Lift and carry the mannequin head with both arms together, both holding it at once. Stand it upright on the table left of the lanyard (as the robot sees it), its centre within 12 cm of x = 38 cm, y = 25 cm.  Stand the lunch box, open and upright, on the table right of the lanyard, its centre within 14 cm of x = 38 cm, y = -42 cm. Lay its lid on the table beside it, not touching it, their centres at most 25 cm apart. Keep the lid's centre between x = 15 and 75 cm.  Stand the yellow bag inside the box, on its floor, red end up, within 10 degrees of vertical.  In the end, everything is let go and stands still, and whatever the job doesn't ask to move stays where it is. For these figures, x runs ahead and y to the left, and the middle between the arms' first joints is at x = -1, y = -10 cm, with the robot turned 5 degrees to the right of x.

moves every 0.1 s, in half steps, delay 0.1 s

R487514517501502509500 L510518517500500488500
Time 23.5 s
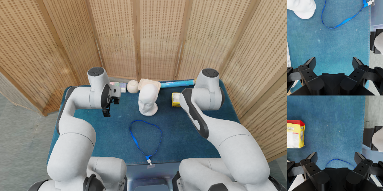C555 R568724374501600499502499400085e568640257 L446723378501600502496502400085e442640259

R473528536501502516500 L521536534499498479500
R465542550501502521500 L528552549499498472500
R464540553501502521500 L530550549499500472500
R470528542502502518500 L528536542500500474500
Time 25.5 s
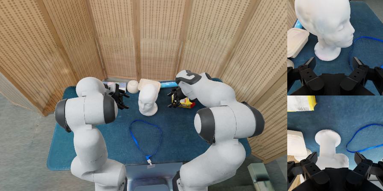C555 R537757414440580505493500400085e567636316 L471763417578563502502500400085e444642331

R466534540503504520500 L526540543499502472500
R470530535501502516500 L523536537500502477500
R474534526501502513500 L522536529501506478500
R473528517501502513500 L521524520499508479500
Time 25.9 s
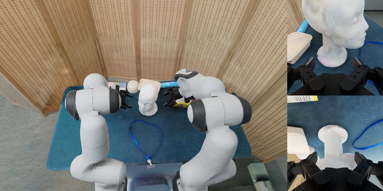C555 R530764421431572507491500400085e564641328 L476772424588548500500500400085e445652348

R474530511500502512500 L519526519499508479500
R483524510500500507500 L511524514499506487500
R486516508501500506500 L511514510500506488500
R487512506501500506500 L510508508501506490500
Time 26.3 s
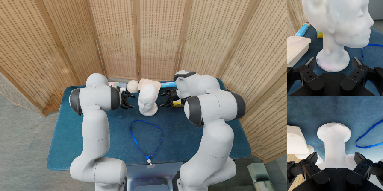C555 R526770423426567507490499401085e563644334 L480776427593537495495499400085e443661356

R488516503 L509512506499506491500
R490514506500502504500 L508514505500504493500
R491510505 L508510505500504493500
R492512502502500503500 L506508506500504493500
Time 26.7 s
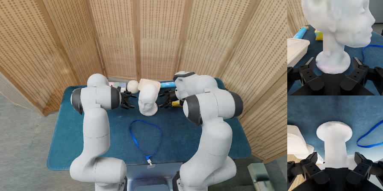C555 R523772424424565508489499401085e562646337 L482778427594532492491500400085e443665360

R490512504500500504500 L506510506500504493500
R493508504 L505508504500502496500
R498506504 L502504503
hold
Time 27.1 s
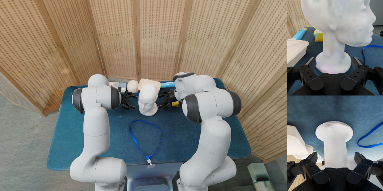C555 R522774424423563508489499401085e562647339 L483780428595528489489500401085e442669362

hold
hold
hold
R486516504 L522506498
R470530504500498500500 L543512497499498498500
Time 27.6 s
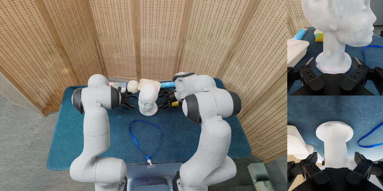C555 R521774424423563508489499401085e562648339 L483780428595528490489500401085e442669362

R456542506 L561520496
R459538509502498499500 L555520494
R470526509 L538512498501498502500
R477520505 L527508498
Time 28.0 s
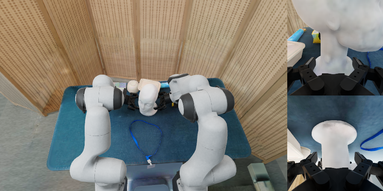C555 R513782425423563507491500400085e559652344 L494783427596527490490499401085e445670363

R480518503 L524508497
R480516503 L526508496
R488512503 L516506499
R490508504 L512506500
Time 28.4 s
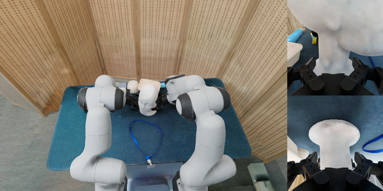C555 R509785425423563507491500400085e557654346 L499784427596528491491499400085e447670363

R489508502 L509504499
R488510503 L515506498
R488512503 L516506499
R489510502 L516506499
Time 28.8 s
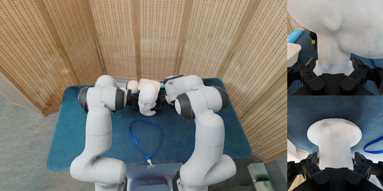C555 R507787425423563507491500400085e556655347 L502785426596528491491499400085e448670363

R491508501 L512506500
R496504500500500500460 L504504500502500499460
R499502503500500500460 L500504500502500499460
R501502502500500500460 L500502500500500500460
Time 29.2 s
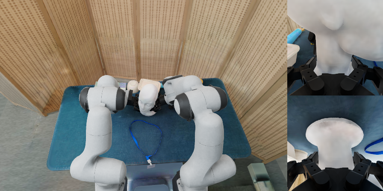C555 R506788425422563507491500400080e556656348 L504786426596527491491500400080e449670363

R500502500499500498460 L501502502500500500460
R500502500499500498460 L501502502500500500460
R500502500499500498460 L501502502500500500460
hold
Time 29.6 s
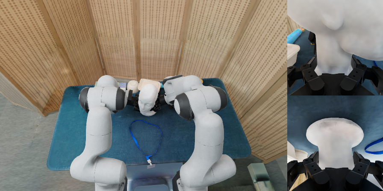C555 R506788426422563507491500400078e556656348 L504786426596527491491500400078e449670363

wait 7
R500476500 L500476500
R500452500 L500452500
R474442488501496502490 L476440487501496502490
R448452473499492503490 L450450472498492501490
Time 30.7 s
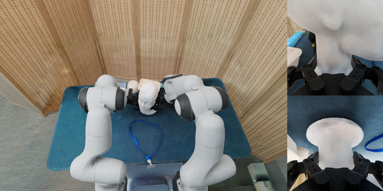C555 R505783426423564507491500400078e556654346 L503780427596527491491500400078e448668361

R454480474498494501490 L455478473498492501490
R456490478500494500490 L459490478499494498490
R453494477500494500490 L456494478500494500490
R433494468499490503490 L435494467499490498490
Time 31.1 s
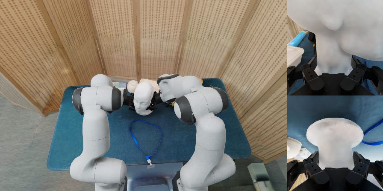C555 R496779422423564503496500400078e554651342 L494777422596528496496500400078e445661356

R426494468501490502490 L428492467500490500490
R436494471501490502490 L436492471500490500490
R439496474499490503490 L441494473500490500490
R436496471498490501490 L437494470499490498490
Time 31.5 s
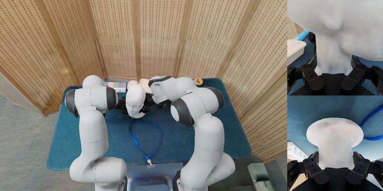C555 R482779416423563497503500400078e550652341 L480777416596528503503500400078e440658353

R433496471500490500490 L435494470499490498490
R436494471500490500490 L437492470500490500490
R437494470499490503490 L437492470500490500490
R438496472499490503490 L438494472500490500490
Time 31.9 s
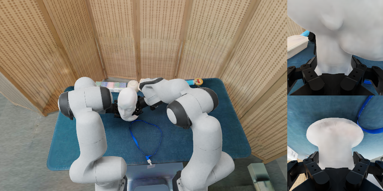C555 R469779410423564492510500401078e545653341 L467777410596528510510500401078e434656351

R438496472500490500490 L438494472500490500490
R435496470500490500490 L435492470500490500490
R436494471500490500490 L435492470500490500490
R438496472499490503490 L438492472499490498490
